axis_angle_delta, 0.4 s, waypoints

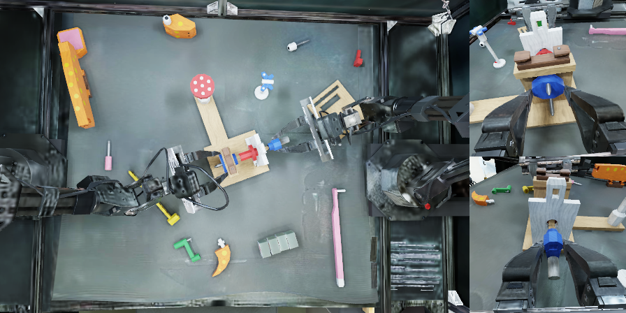R 84 -140 73, -34 90 -28, 92 37 7, 23. L 32 -1 72, 34 -87 -36, -94 -33 -10, 43. Camera 10 10 846, 5 -6 -100, 1 -100 6

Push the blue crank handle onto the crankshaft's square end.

right position: -0.3 0.5 -0.1; rotation: 0.26 0.10 -0.96 0.2; gripper: 0.0
left position: 0.0 0.0 0.0; rotation: -0.22 0.01 -0.97 0.1; gripper: 0.0
